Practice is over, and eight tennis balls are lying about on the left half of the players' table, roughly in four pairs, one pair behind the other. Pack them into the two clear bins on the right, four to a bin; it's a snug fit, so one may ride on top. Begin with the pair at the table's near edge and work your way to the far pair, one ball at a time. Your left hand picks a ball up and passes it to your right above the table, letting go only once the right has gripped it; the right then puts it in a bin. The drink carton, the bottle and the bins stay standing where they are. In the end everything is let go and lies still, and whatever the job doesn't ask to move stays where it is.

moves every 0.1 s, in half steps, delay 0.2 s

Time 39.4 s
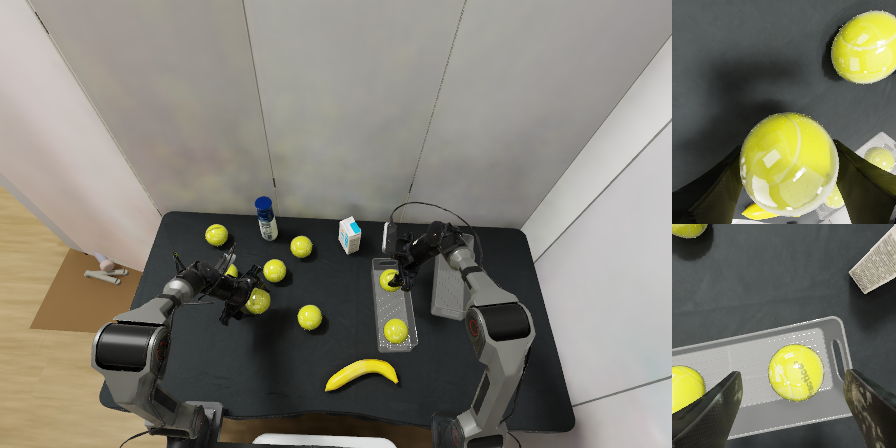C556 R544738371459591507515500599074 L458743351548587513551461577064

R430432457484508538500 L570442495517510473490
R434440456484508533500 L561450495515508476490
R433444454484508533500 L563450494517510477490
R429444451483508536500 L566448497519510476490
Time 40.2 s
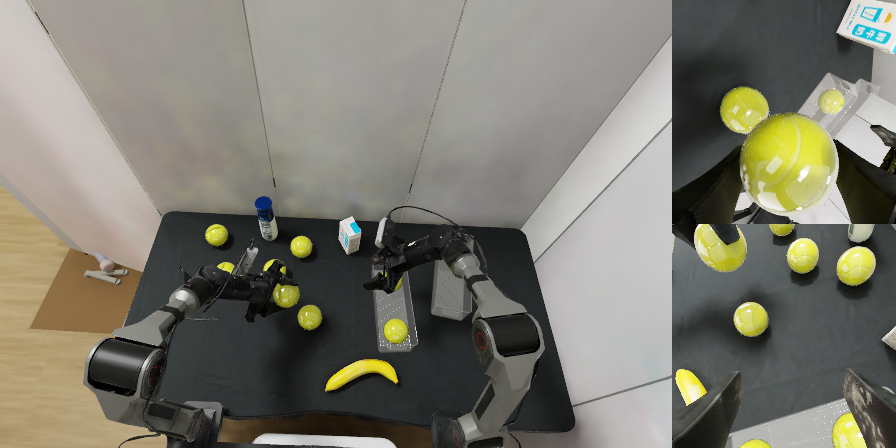C556 R525722360429571502524522595074 L479729349569569520545436563064

R449460468487506532500 L548458502517506480490
R453464470489506531500 L546462501516504483490
R455466474491506530500 L544464502516506483490
R466470482495504521500 L533470503511504487490
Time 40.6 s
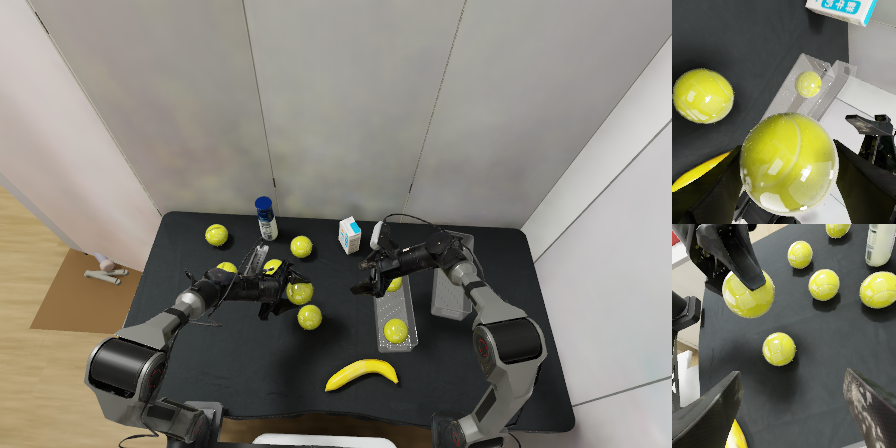C556 R517717355419558500524534591074 L488723349577559523539427556064

R471474484496504518500 L524478503509502491490
R475476486496504518500 L519482501505502493490
R476478485496504518500 L517484502506502495490
R477478487498502517500 L514486502504502495490
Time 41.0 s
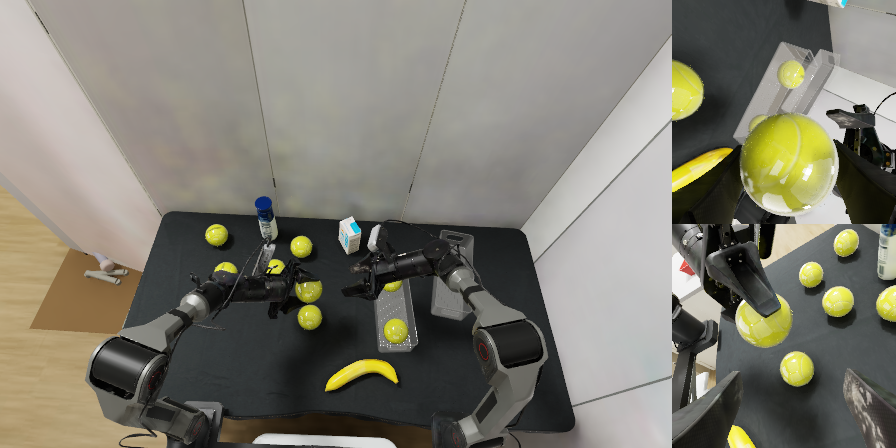C556 R512715352413550500524541588074 L493720349581554525536422552064

R480478488498502514500 L513488502504502495490
R480478488500502513500 L513488502503502494490
R480480488500502513500 L513486504503502494490
R484480490499500512500 L513488502504502495490
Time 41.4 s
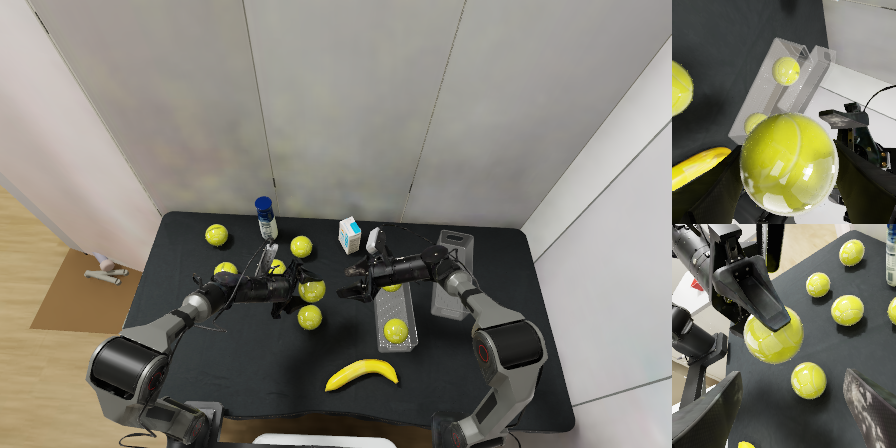C556 R509714351410544501523545586074 L494720349582552525535421550064

R490484494500500509500 L510488502
R493486495501500506500 L508490503
R495488494 L505490504
R497488495 L505490504
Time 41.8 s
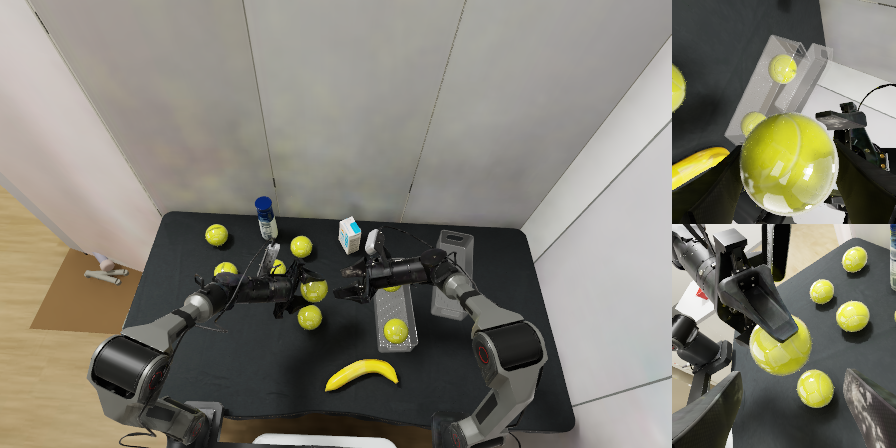C556 R508713350409541502522546586074 L496719349582551525535420550064

R497486495 L505490504
R497488495 L503492505
R497492495 L502492504
R498496496 L503494501
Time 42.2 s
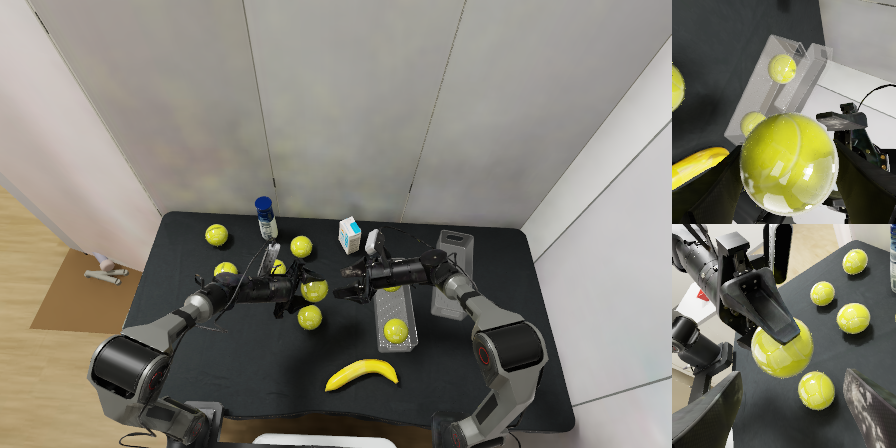C556 R507712350408540502522546586074 L496719349582551525534420549064

R498498496 L503496501
hold
hold
hold
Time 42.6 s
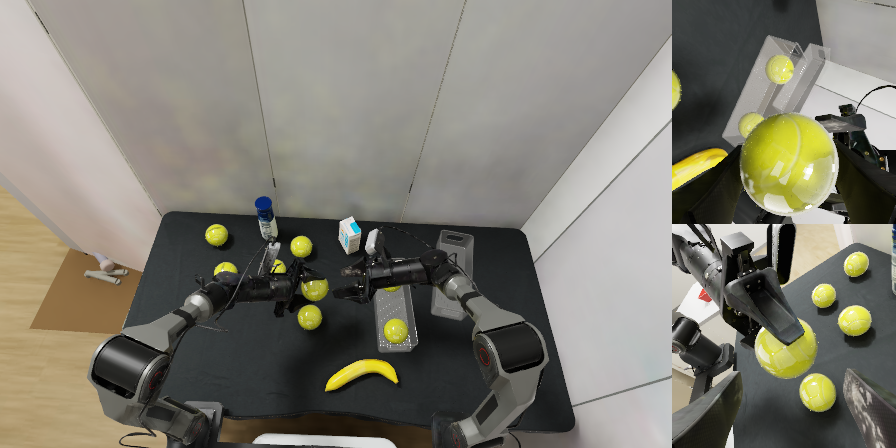C556 R507711350408540502521546586074 L496718350583550525534420549064

hold
hold
R477508499500498500518
R456516498500498500518
R449520502502500499509
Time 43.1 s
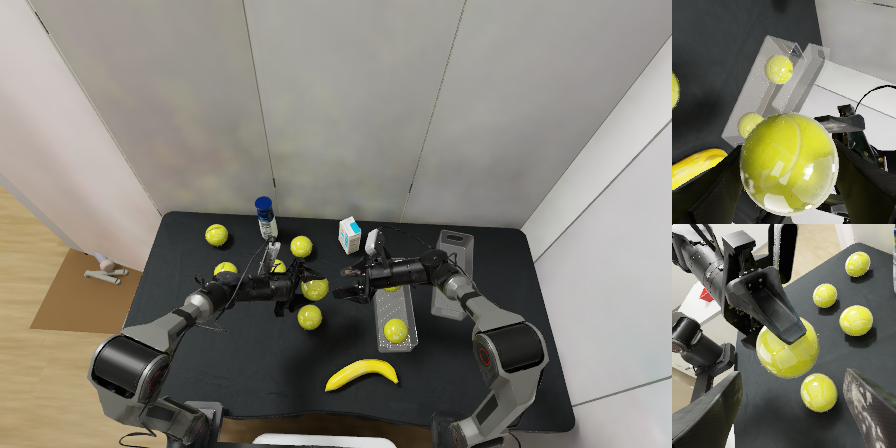C556 R506711349408539501520546586083 L496718350583550525534419549064

R465520511
R472518515
R473516514
R473518514
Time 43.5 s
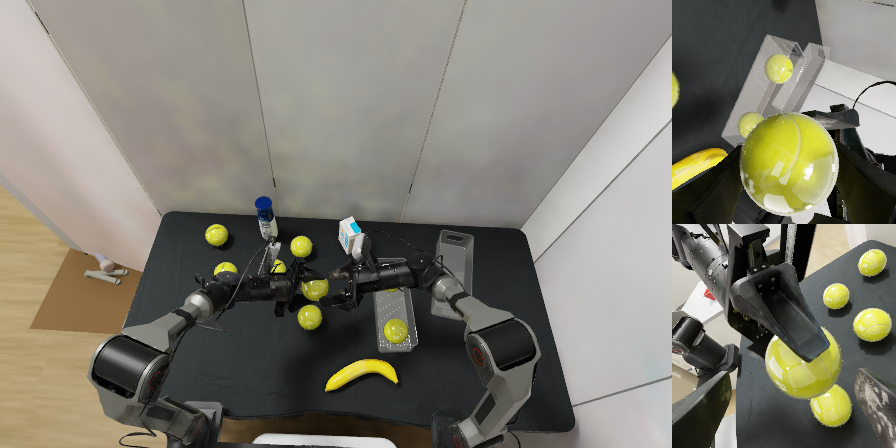C556 R499713347408539499519546587091 L496718350583550525534420549064

R475516513
R480514513
R482514514
R482514514
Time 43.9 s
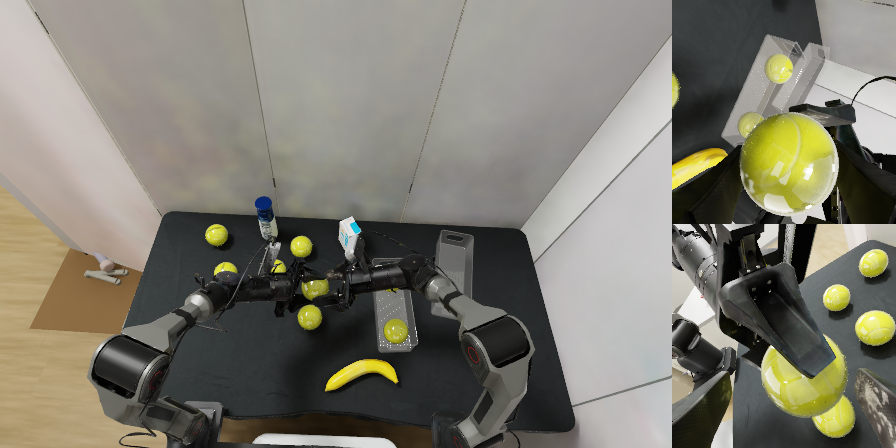C556 R495715347408539500519546587091 L496718350583550525534420549064

R482514514
R487512514
R491510514
R496510513
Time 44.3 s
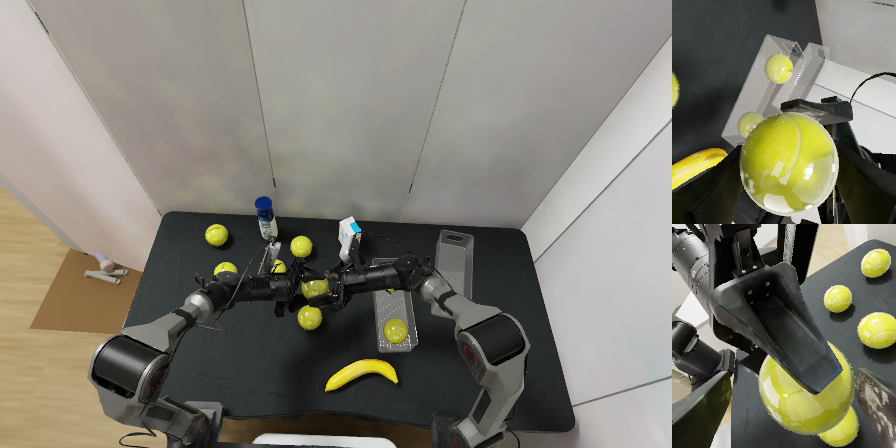C556 R493715347408539500519546587091 L496718350583550525534420549064

R498510513
R499508512
R499508512
R500508509
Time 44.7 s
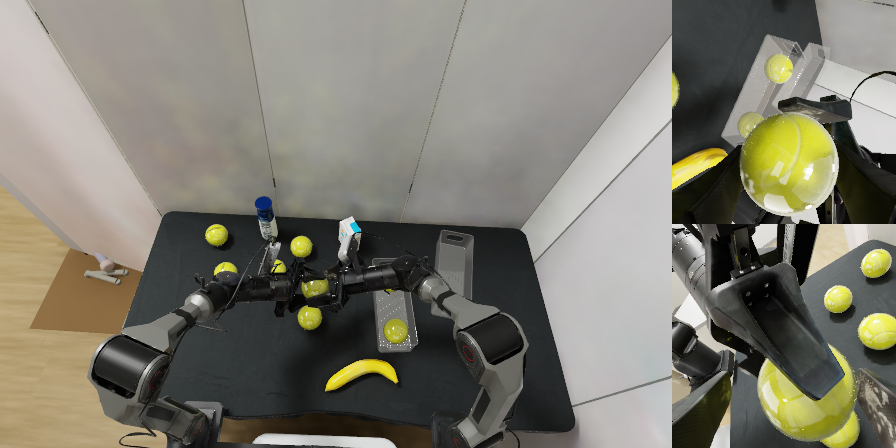C556 R492716348408539500519546587091 L496718350583550525534419549064

R499504507
hold
hold
hold
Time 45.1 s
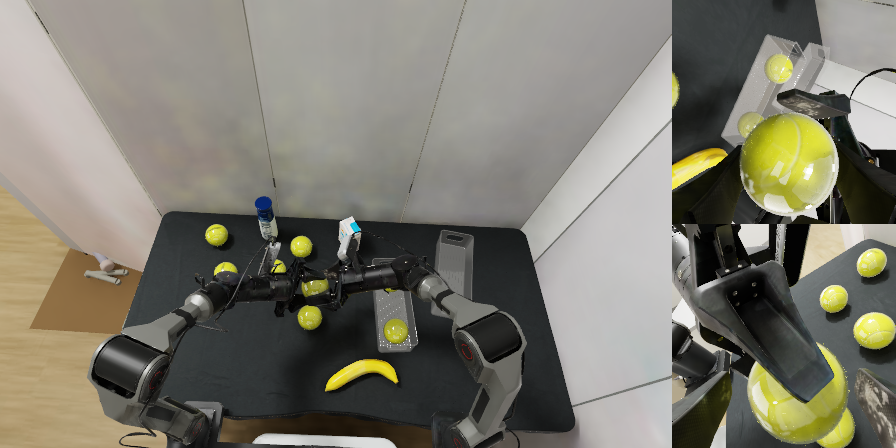C556 R492717349408540501521545587091 L496718350583550525534419549064

hold
hold
R502502499500498500460
R501500497500498500460
R501500497500498500472
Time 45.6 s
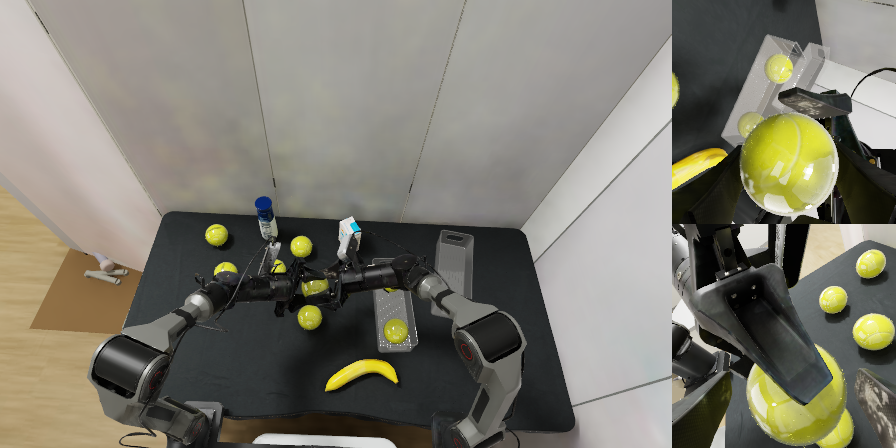C556 R492717349408540501521545587077 L496718350583550525534419549064

R500498496498498501486
R500498496498498501486
R500498496498498501486
R500498496
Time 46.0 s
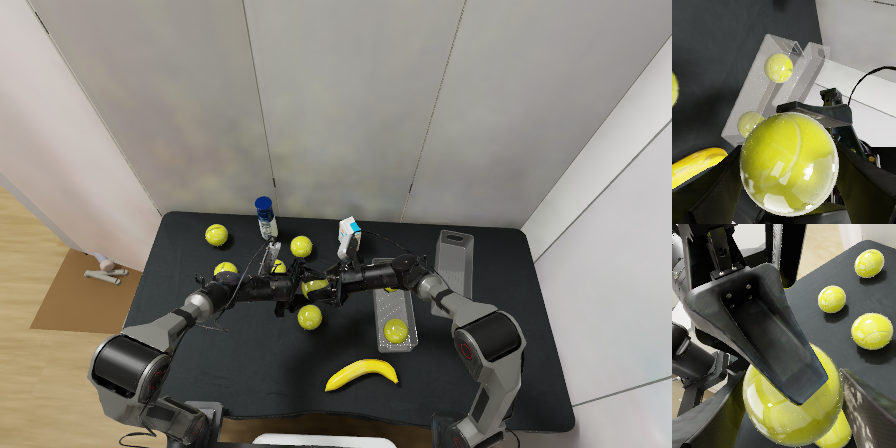C556 R492717349408540502521545587064 L496718350583550525534420549064

R498498496
R498498496
R500500496
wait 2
L498500501500500500529
L498500501500500500529
L498500501500500500520
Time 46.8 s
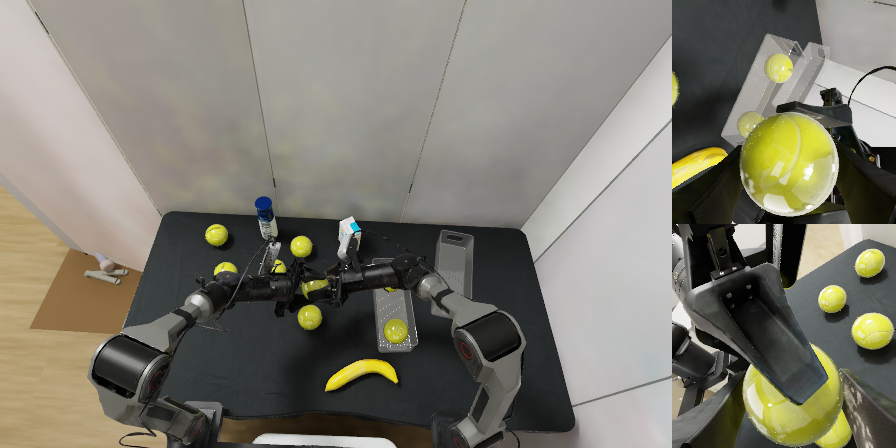C556 R492717349408539501520546587064 L496718350583550525534420549072

R501504506
R526514507508496485490 L469500510492502511500
R551524507513490473490 L441502517485502519500
R549520508514490475490 L444504514482502518500
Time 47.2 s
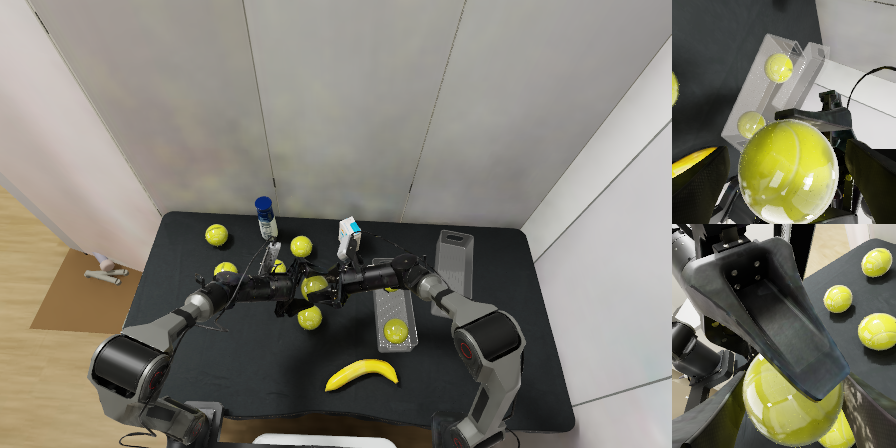C556 R492717348408539499518546587064 L496718350583550525534420549091

R562514511516490474490 L452520503480502522500
R574510511518488470490 L458532497479504525500
R566504510516490474490 L466534495480502522500
R571506515516492474490 L478546489480502522500
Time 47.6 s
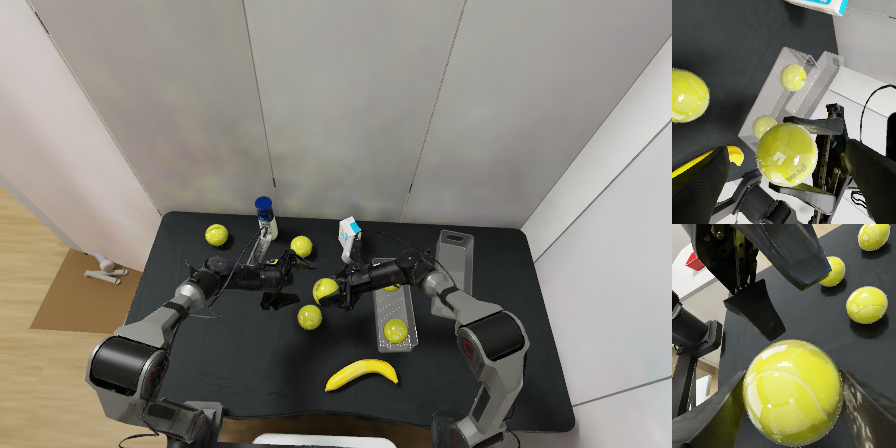C556 R502722348416555494519538591064 L488719352577562518545429554091

R578506516514492475490 L487554484482502521500
R587508520515492472490 L493562481480502522500
R565502516512494480490 L497546486486500516500
R565504516514492479490 L501542488487500518500
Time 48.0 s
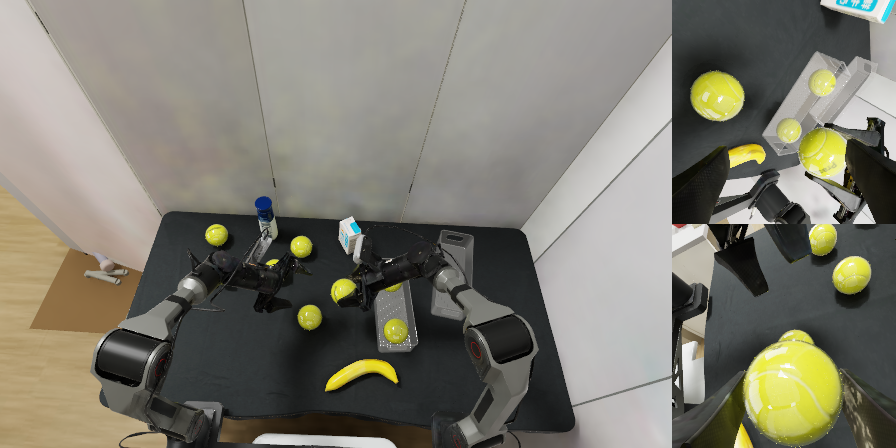C556 R514725349426567493518530594064 L484726350570571509553440560091

R573504518517490476490 L502544490486500521500
R578504520516490474490 L502546490484500522500
R584506522520486469490 L502548490481498528500
R584508519521482467490 L502546490480500531500
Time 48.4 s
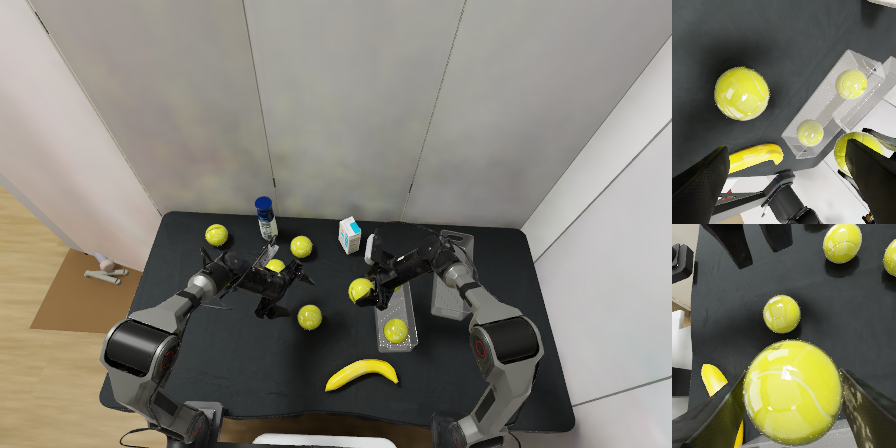C556 R525728351436576492516523596064 L485733347563578501560451563091

R565504516518484475490 L502534495485498524500
R558504517518484475490 L500530491483500524500
R553504515517486476490 L502526490483500524500
R551504516517486476490 L502526490483500524500
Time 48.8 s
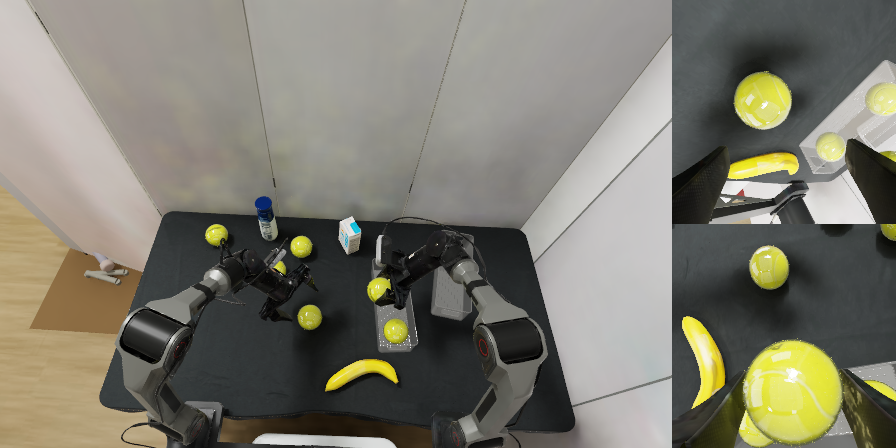C556 R536730352449586492509515598064 L486738346552585494566465566091

R539500514514490484490 L498520492489498517500
R530502514515492485490 L496516493490500515500
R525504514513492486490 L497514495490500512500
R524506515513492486490 L498512496490500512500
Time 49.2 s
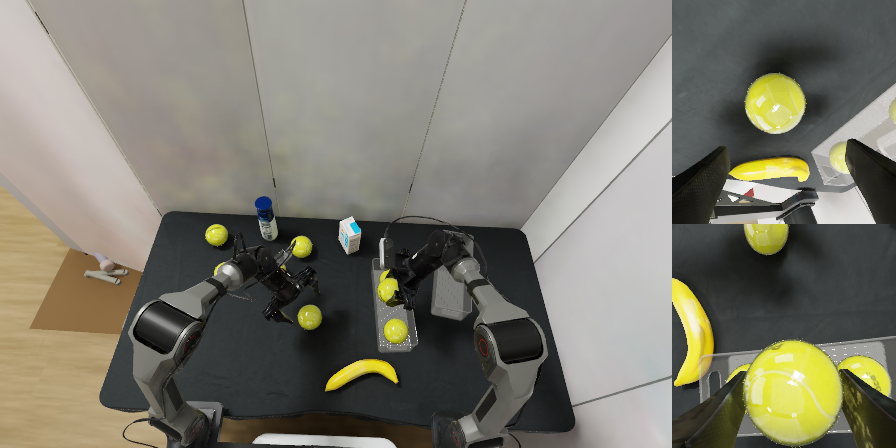C556 R542732353459591492504510599064 L487741345543589487570476568091

R519508515514494488490 L498512496491498514500
R517508516514494488490 L498510496493498513500
R515510515512494489490 L497510495492500511500
R514510513512494489490 L497512495494500510500
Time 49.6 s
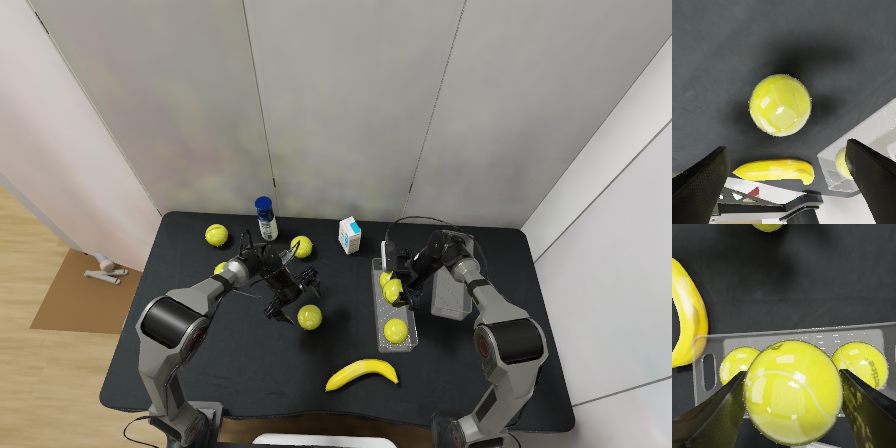C556 R545734353466594493501507600064 L487742345538591483571483568091

R513508511511496492490 L498510496494500510500
R507506510509496495490 L498508496497498506500
R503500510508498498490 L496506497
R501498511508498498490 L496506497
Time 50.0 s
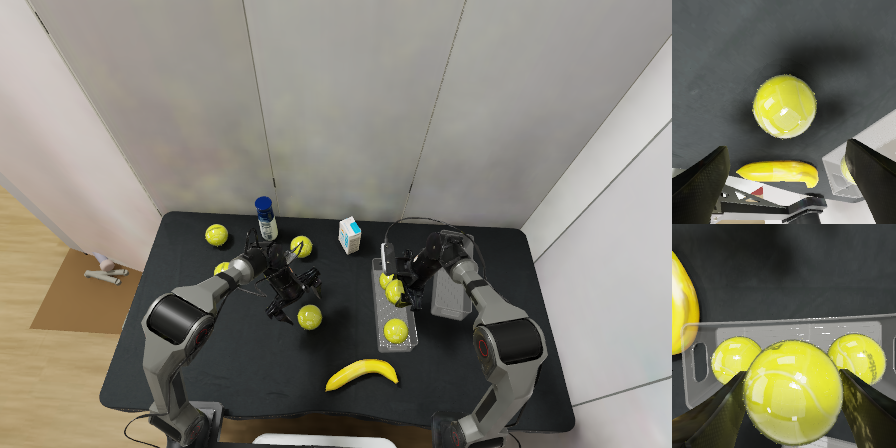C556 R547736353470595495499505600064 L487743345535592480572487568091

R503498510508500498490 L496506497
R503498510508500498490 L496506497
R502498508506500499490 L496506497
R501496506 L497504499
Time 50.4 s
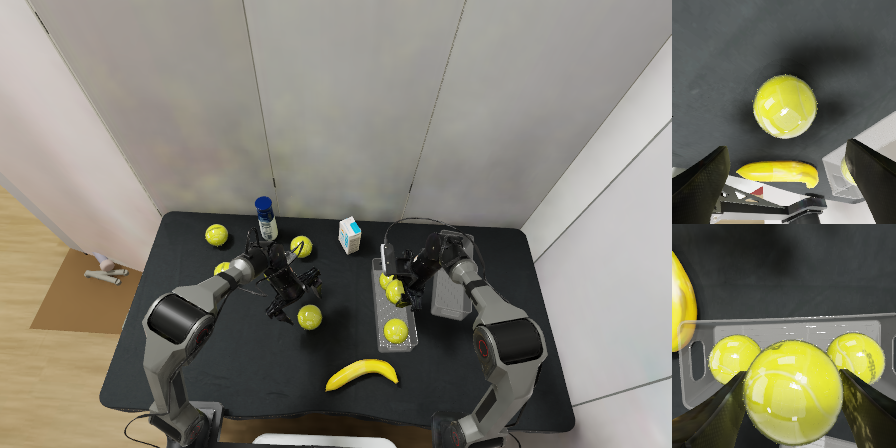C556 R547736354471595496498504600064 L487743345534592480572488568091

R499496503 L499504498
L499504498
hold
hold
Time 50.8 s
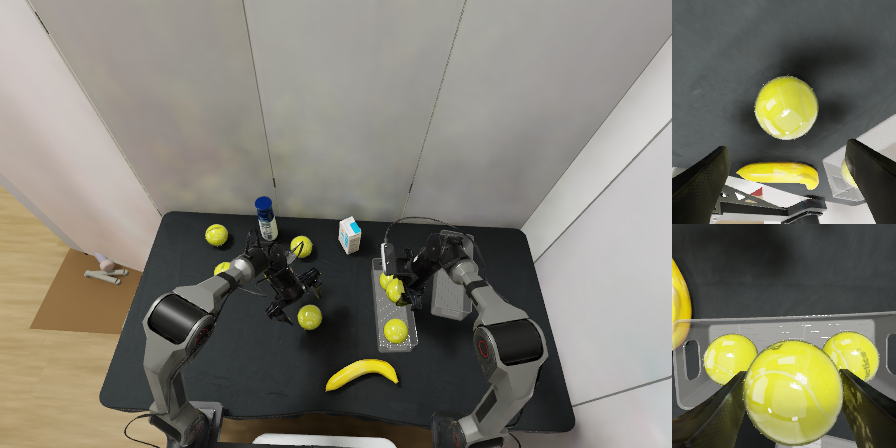C556 R547736355471596498498502600064 L487743345534592480572488569091

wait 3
R502530499 L505524502
R503558496 L512544501
R503572496 L514554502
R501560497 L512538501
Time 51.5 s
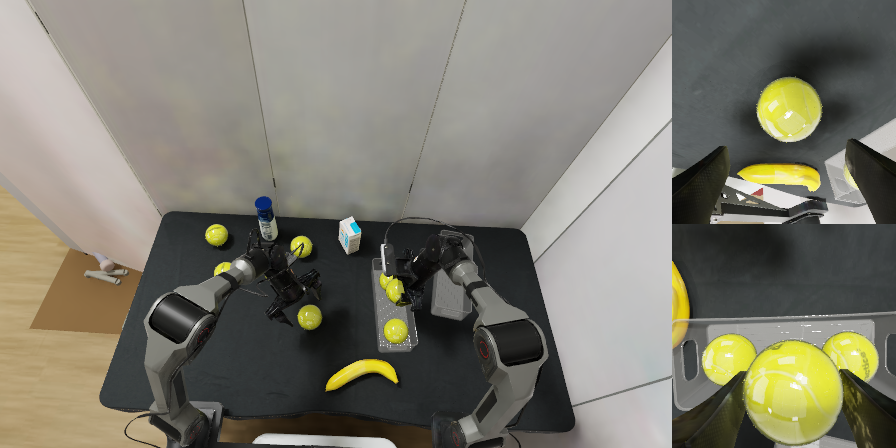C556 R548738354471596499497500600064 L487747344533592479572490569091

R497552499 L513530502502502499500
R497546499 L513526502
R497546499 L513526500
R497542499 L512522501
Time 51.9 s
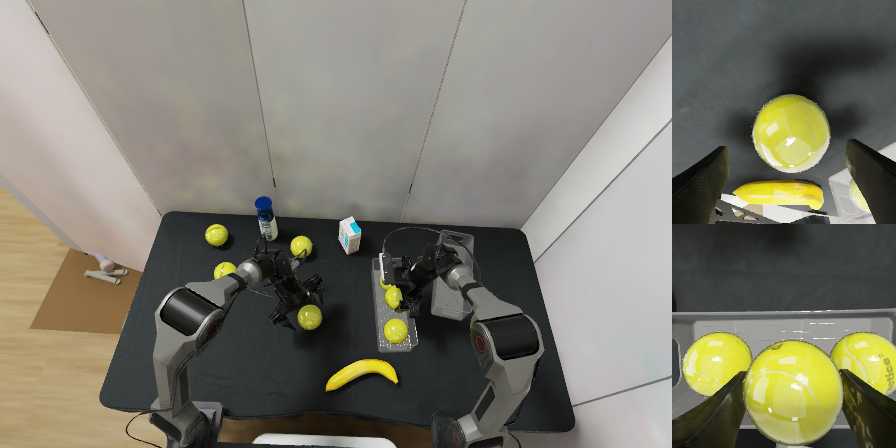C556 R548747354472596499496500600064 L488754344532593480572491569091

R499536498 L510518502
R499530498 L508514503
R499528498 L507512501
R499528498 L509512500
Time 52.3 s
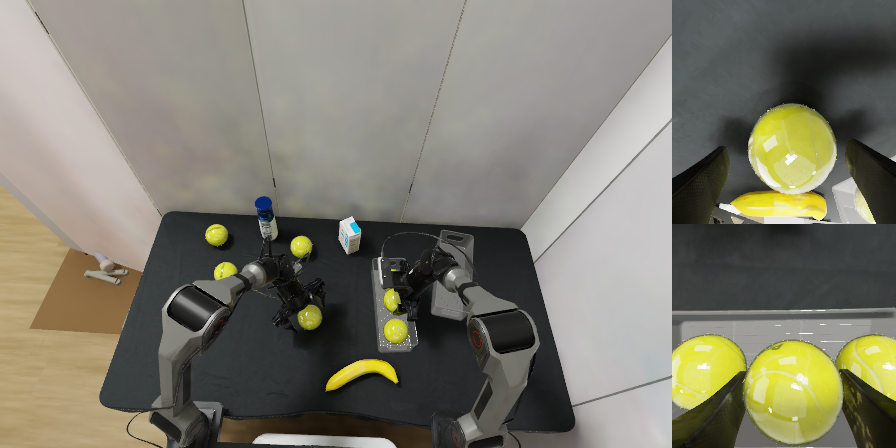C556 R547752354472596499496500600064 L489757344531593480572491569091

R501528497 L509512500
R501526497 L509510500
R501520497 L507506501
R501514497 L505502502
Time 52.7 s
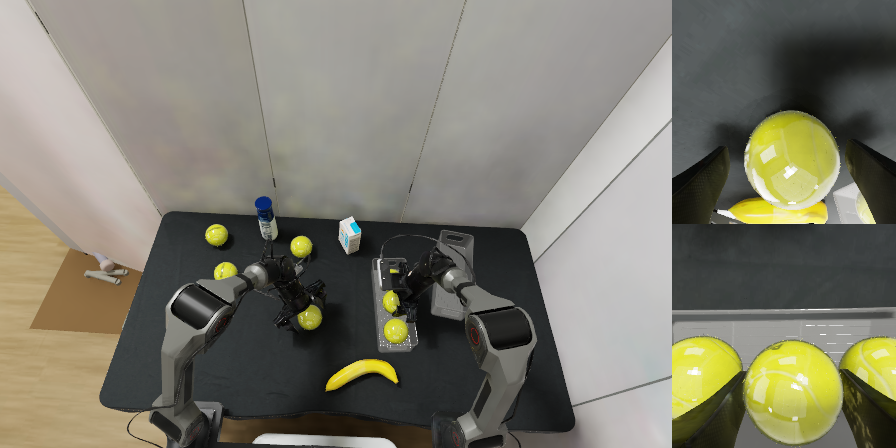C556 R547754354472596499496500600064 L490760344531593480572491569091

R501512497 L504498500
R503512496 L504498500
R503512496 L504498500
R501510497 L505496502
R501508497 L503498501
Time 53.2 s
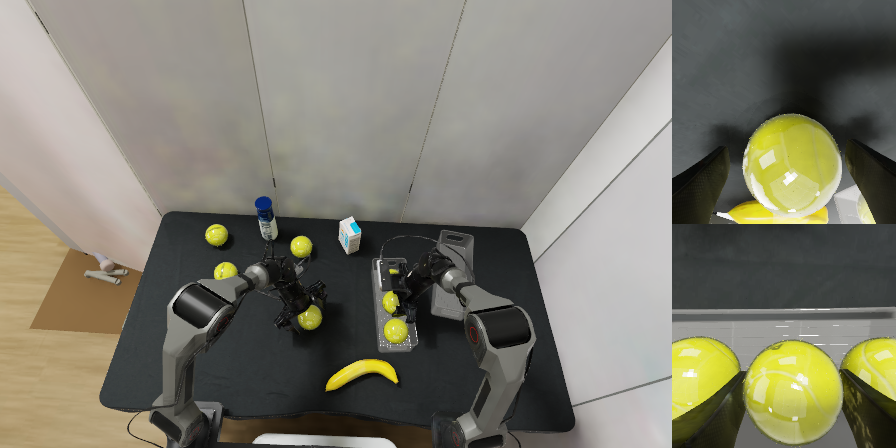C556 R547755354471596499496500600064 L490760344532593480572491569091

R501504497
hold
hold
hold
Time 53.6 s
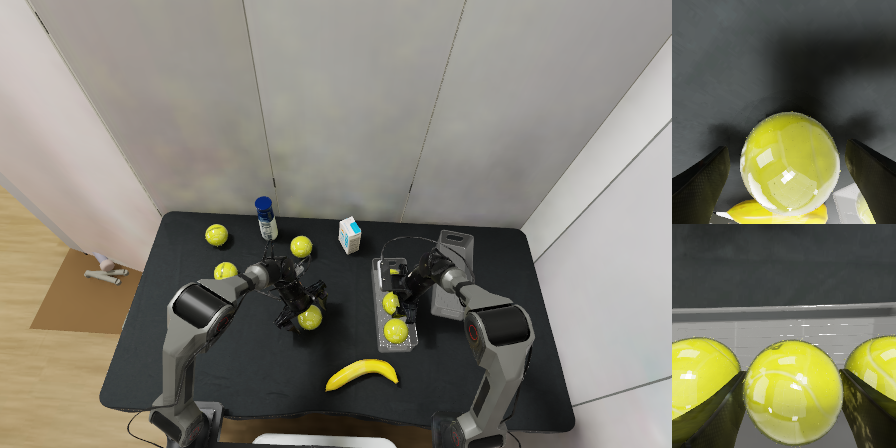C556 R548756354471596498497501600064 L490760344532592480572490568091

hold
R500500500500500500522 L500498500500500500460
R500500500500500500522 L500498500500500500460
R500500500500500500515 L500498500500500500472
L500500500500500500487
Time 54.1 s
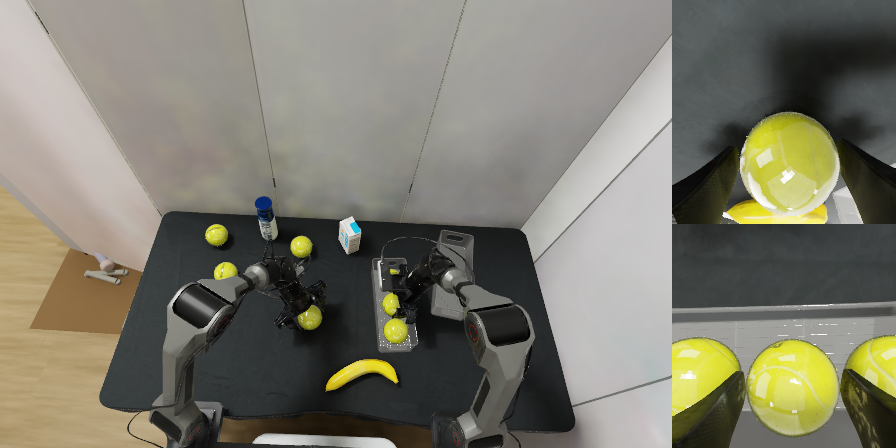C556 R547756354471596498497501600083 L490760344533592480572490568064

R503472501 L500500500500500500486
R505442502 L500500500500500500486
R508414503
R508430503
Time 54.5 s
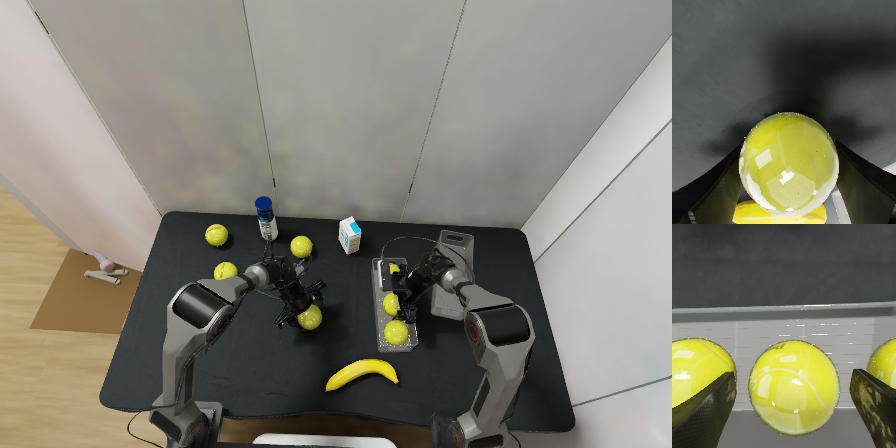C556 R548754354470595497497502600084 L490760344533592480572489568064

R504428498500506509500 L498484501506498490490
R501420493496512518500 L496468505515498481490
R480414483497516524500 L497454506518496475490
R458414475499520528500 L498450514522496473490
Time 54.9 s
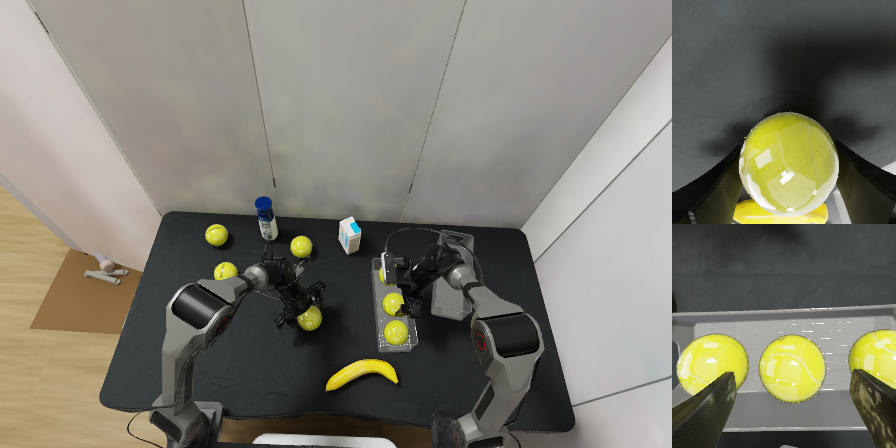C556 R549743354467594498500503600084 L490759342536591481572486568064

R449428472500518525500 L500454513519496476490
R439436469495518530500 L503444514521496475490
R428438470491518534500 L505430513522496473490
R423442477486518539500 L508418516525494471490
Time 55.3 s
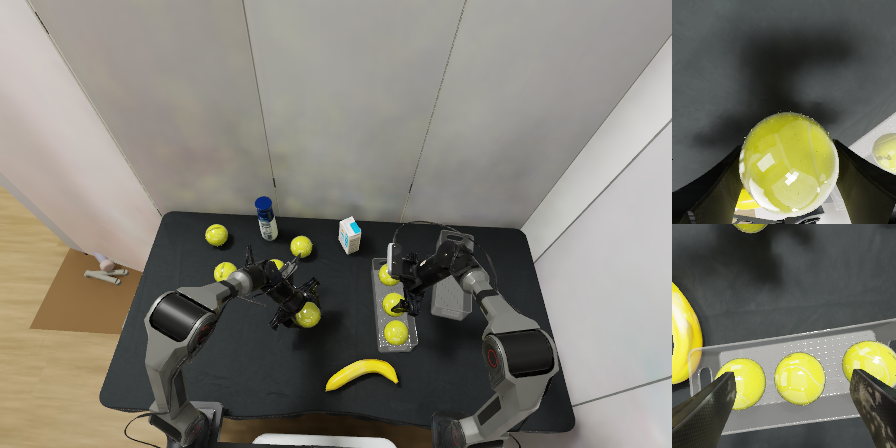C556 R543732351453588502512503599084 L490751344548587491567469567064

R424444483483516541500 L511410517526494468490
R429450490481514541500 L513414516526494468490
R432454495479512542500 L513420516526494468490
R433458497479510542500 L513428516526494468490
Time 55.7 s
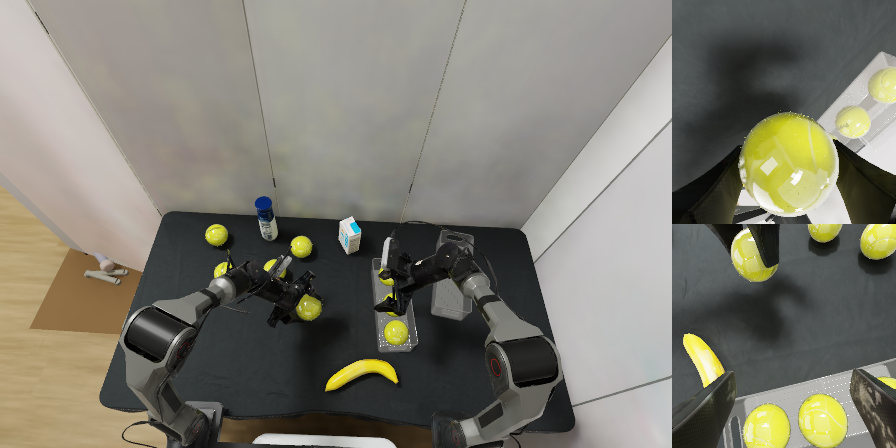C556 R531724349436577502521514597084 L492738345563578503559450564064

R432462499477510542500 L515432515526496468490
R431462498478508541500 L515436515525496471490
R436464495481508537500 L514440513524496472490
R447470494486504530500 L510450511518496479490
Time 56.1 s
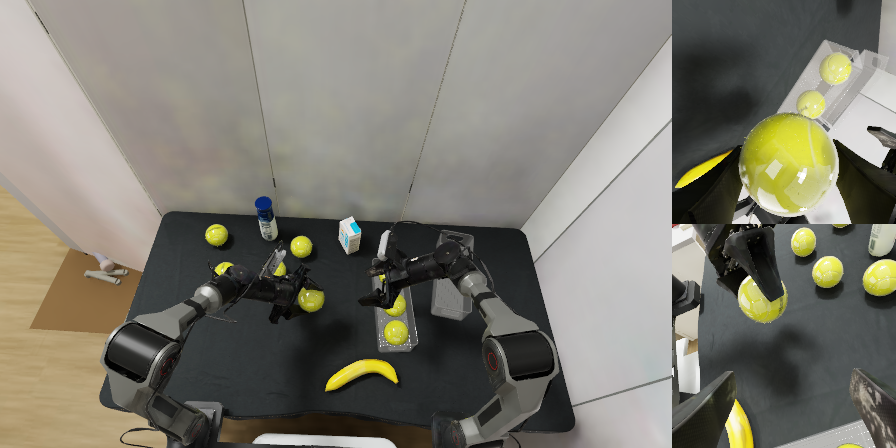C556 R521718351420560501524530592084 L494728347575565515547433557064

R455476492490502523500 L509460509514498484490
R461480491492502520500 L507468505511498487490
R465484489495500516500 L506474503508500489490
R469486489496500513500 L505476502506500490490
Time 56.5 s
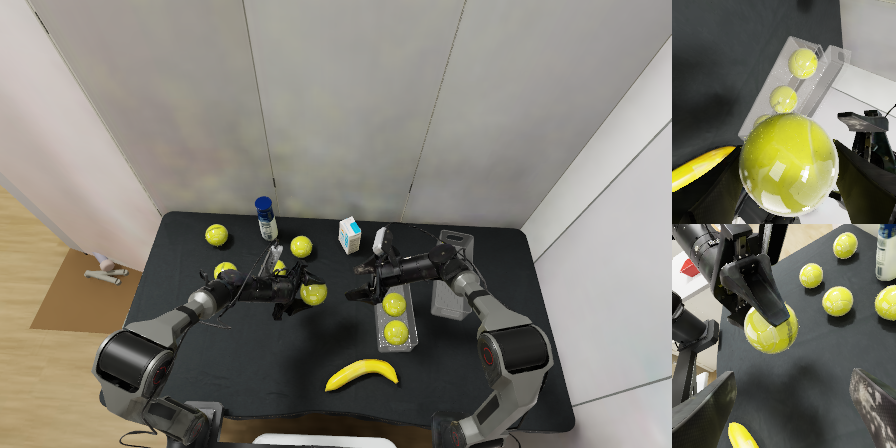C556 R514714351412548501523540589084 L495723349580556522539424553064

R474488493497500511500 L505478502505500493490
R477490494496500509500 L504478500505502493490
R477492494497502508500 L504478500505502493490
R477492494497502508500 L506478499507502492490
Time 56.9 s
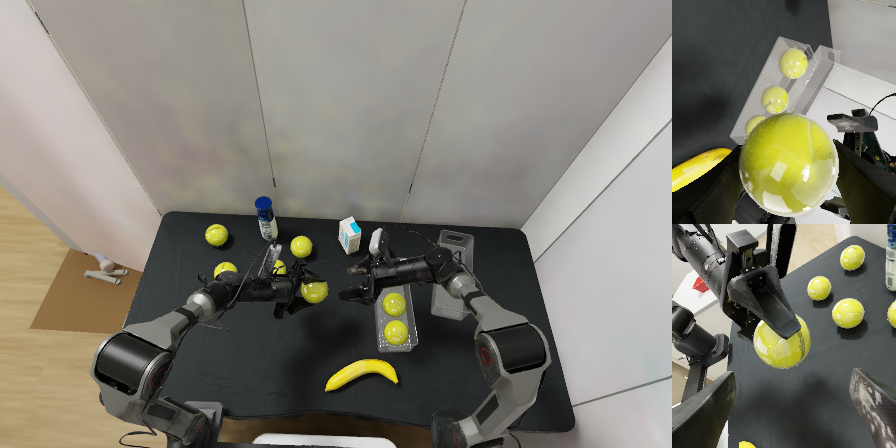C556 R511713350410543501522543587084 L496721349581554524537422551064

R482492496499500507500 L506480499505502493490
R487494496 L504482498503502494490
R491496496 L504484498502502495490
R493498495 L505486497
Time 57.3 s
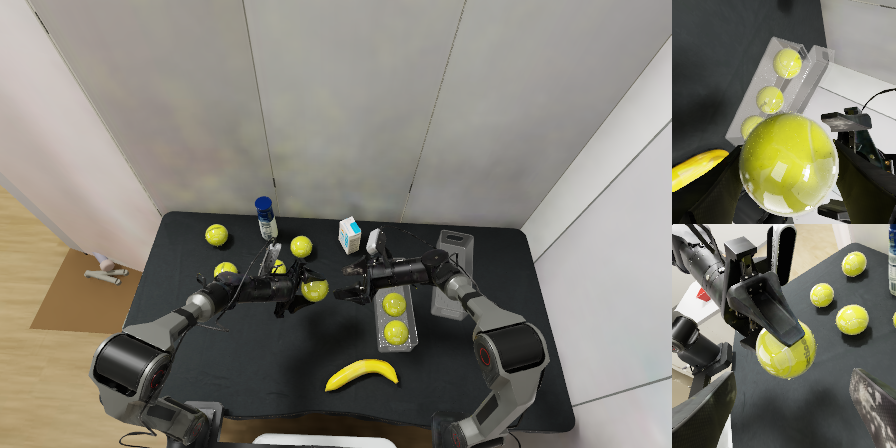C556 R508712350408540503522545586084 L496720350582552525535421550064

R495498494 L504486498
R495498494 L504486498
R495498496 L504488498
R497498495 L502492499
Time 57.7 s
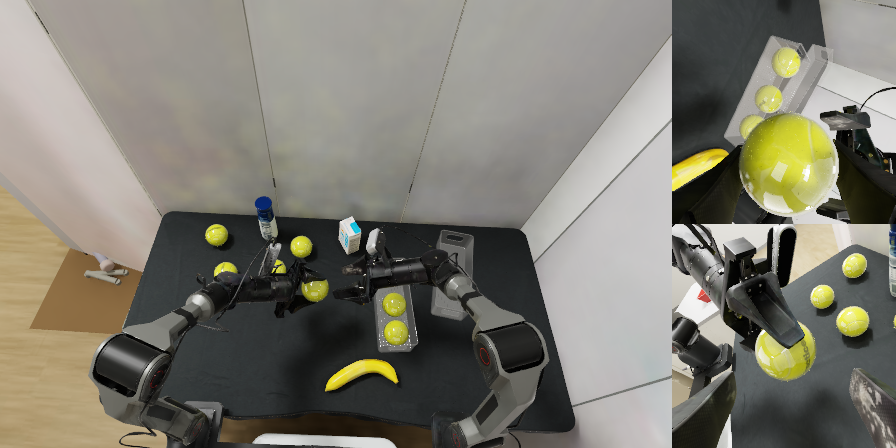C556 R508711350408539503522545587084 L496719349582551525534420550064

R498498496 L501494502
hold
hold
hold
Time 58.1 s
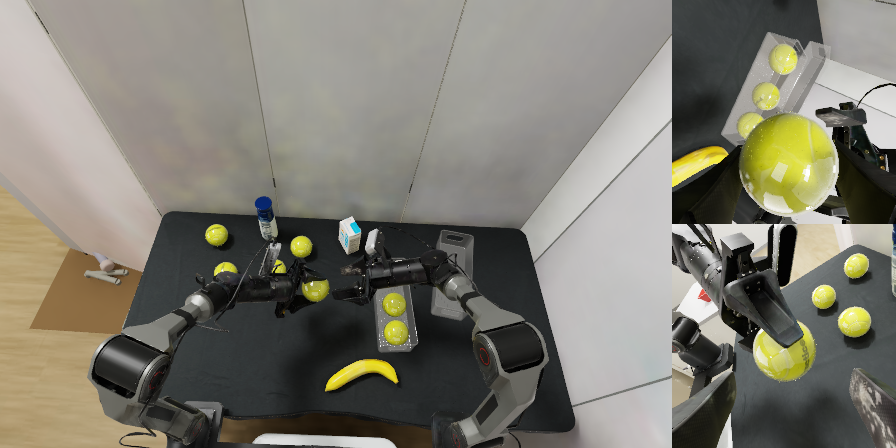C556 R507711350408539502521545587084 L496718349583550525534420549064

R476508497498498501508
R457514495498498501508
R449520497
R467514506
R473508509
R475506508
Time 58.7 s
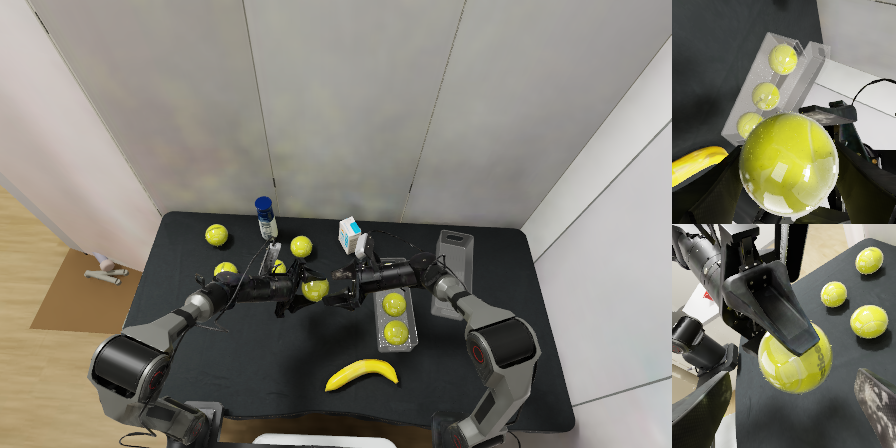C556 R500715347408539498518547586091 L496718349583550525534420549064

R476506510
R478506509
R481504510
R481502512
